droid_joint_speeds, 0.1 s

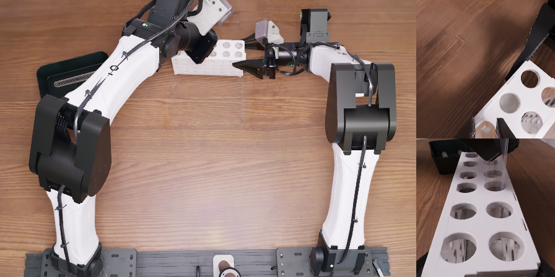R joints 0 141 89 -8 -79 -59, 476 -78 73, 9 98 -16, 100 -9 -1, 51. L joints -22 123 96 -25 19 21, 490 -17 131, 41 -53 -74, -77 -64 3, 15. Camera 44 -11 906, 26 1 -97, -1 -100 -1

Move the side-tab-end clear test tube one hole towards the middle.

[0.00, 0.00, 0.00, 0.00, 0.00, 0.00, 0.88, 0.00, 0.00, -0.02, 0.01, 0.00, 0.00, 1.00]
